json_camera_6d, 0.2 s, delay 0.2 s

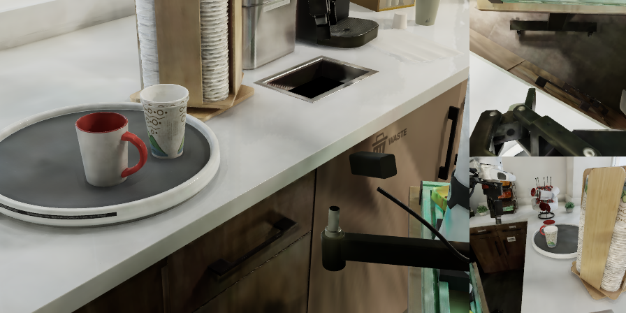R 152 -202 1098, 16 91 39, -23 42 -88, 88. Camera 613, 0 -89 -46
{"arm": {"position": [0.152, -0.202, 1.098], "rotation": [0.960, -0.056, -0.275, -0.228, 0.417, -0.880], "gripper": 0.088}}

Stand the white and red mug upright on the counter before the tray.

{"arm": {"position": [0.103, -0.190, 1.097], "rotation": [0.963, -0.036, -0.268, -0.227, 0.431, -0.873], "gripper": 0.045}}
